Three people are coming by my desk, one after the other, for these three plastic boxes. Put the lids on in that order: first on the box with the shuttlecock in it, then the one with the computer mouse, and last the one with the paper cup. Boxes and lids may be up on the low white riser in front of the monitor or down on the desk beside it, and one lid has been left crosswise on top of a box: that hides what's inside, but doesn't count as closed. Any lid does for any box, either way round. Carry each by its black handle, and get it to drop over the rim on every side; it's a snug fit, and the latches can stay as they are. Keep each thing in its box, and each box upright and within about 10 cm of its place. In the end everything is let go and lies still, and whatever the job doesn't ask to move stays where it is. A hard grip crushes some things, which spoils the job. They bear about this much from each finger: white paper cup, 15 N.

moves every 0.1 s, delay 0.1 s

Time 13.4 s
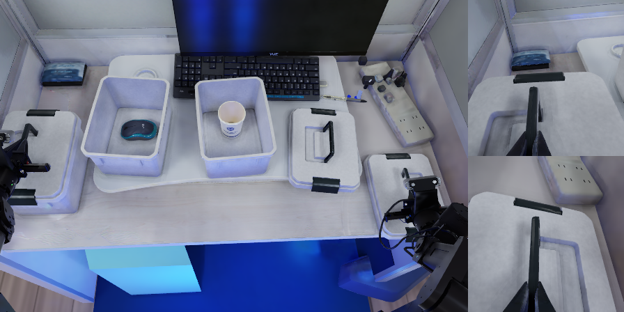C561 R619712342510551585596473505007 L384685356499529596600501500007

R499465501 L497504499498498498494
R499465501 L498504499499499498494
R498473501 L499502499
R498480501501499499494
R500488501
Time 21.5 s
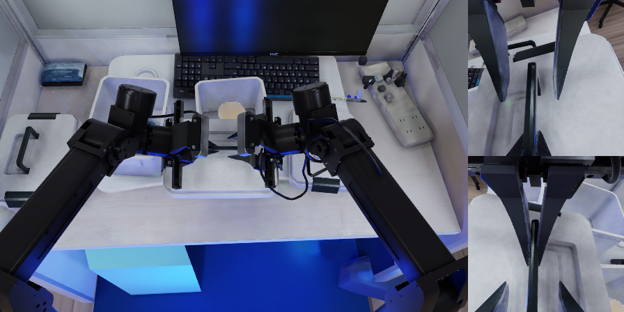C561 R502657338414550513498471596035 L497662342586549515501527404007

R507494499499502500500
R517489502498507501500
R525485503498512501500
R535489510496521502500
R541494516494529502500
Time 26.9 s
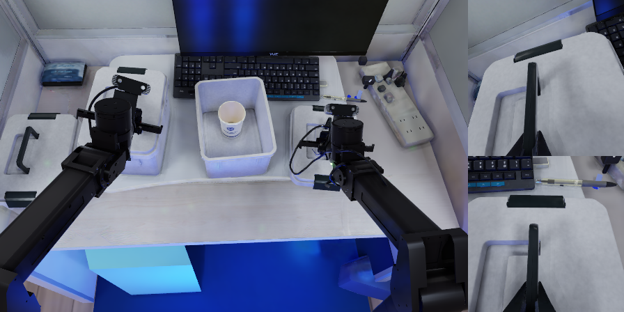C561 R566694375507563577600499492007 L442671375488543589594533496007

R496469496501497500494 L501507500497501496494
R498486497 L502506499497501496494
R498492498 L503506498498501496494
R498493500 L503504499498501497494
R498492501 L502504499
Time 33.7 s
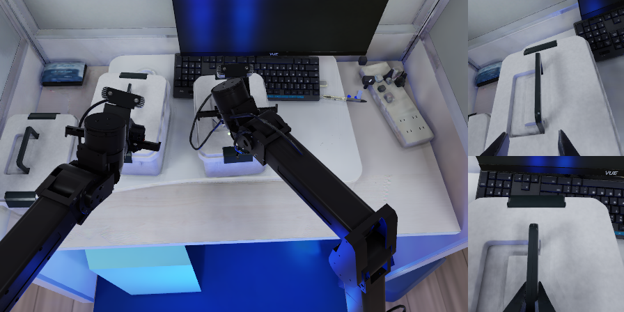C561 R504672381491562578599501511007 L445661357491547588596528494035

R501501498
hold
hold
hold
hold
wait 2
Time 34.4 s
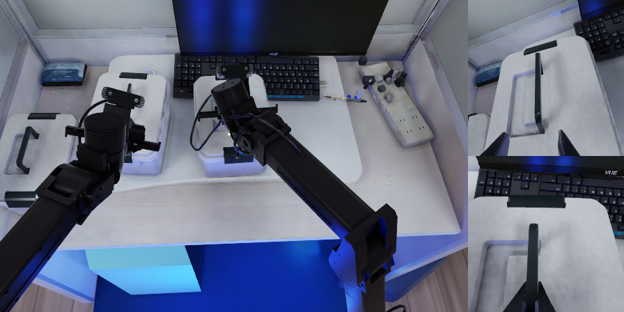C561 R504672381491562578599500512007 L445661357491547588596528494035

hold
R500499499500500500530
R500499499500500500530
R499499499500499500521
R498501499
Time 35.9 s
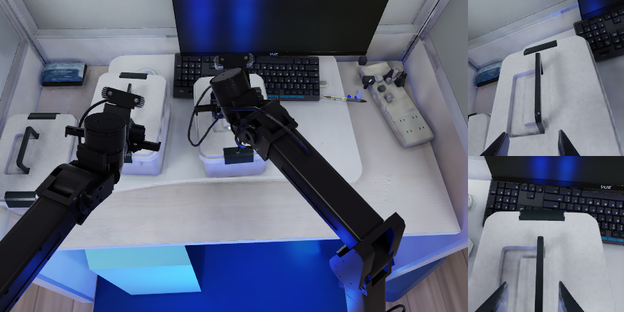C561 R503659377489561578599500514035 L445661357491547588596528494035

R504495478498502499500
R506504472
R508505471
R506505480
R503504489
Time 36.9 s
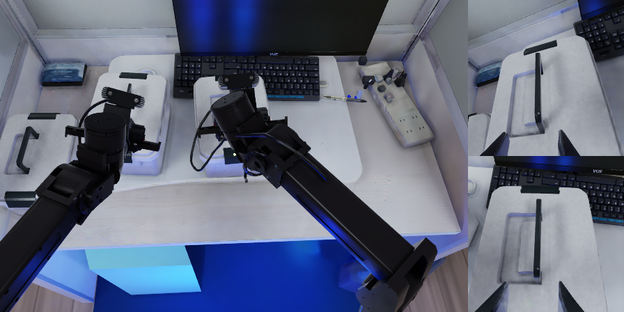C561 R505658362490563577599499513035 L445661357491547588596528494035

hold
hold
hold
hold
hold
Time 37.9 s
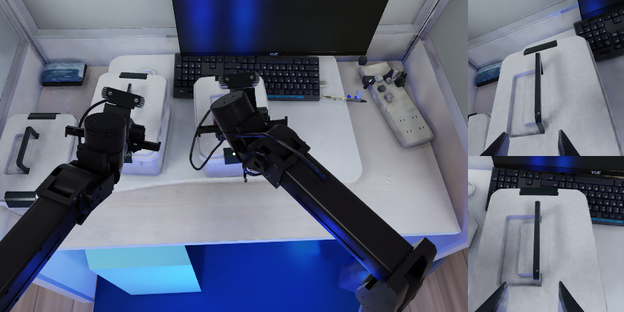C561 R505658363491562578599499512035 L445661357491547588596528494035

hold
hold
hold
hold
hold
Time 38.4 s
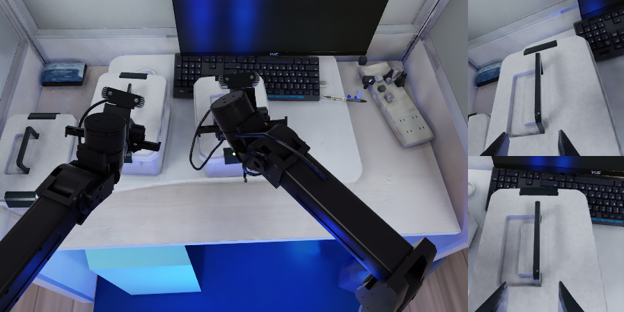C561 R505658363491562578599499512035 L445661357491547588596528494035

done
